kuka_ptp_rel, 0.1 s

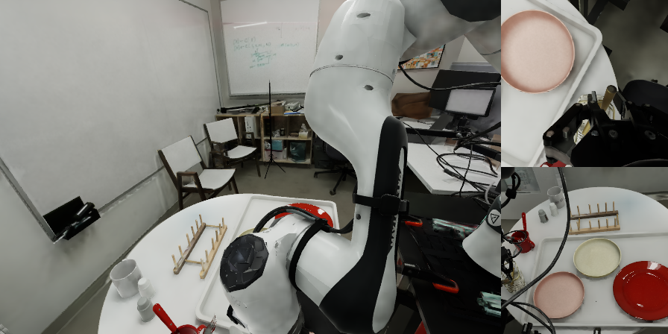R joints 3 49 25 -115 -35 140 24, 425 255 127, -23 -14 -96, -50 86 -1, 35. Camera 424 460 670, 30 -84 -44, -95 -30 -7

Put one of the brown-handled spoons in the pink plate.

PTP_REL {A1 0.16, A2 0.00, A3 -0.14, A4 -0.01, A5 -0.09, A6 0.12, A7 0.15}
GRIP(0.0)
